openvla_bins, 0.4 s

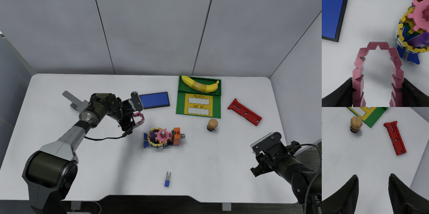R 314 131 711, -4 -17 98, 82 -57 -7, 34. L -116 54 903, 27 32 91, 36 84 -40, 51. Camera 952, 2 -46 -89

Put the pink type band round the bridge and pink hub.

128 128 128 128 128 128 86 183 143 109 119 144 175 128
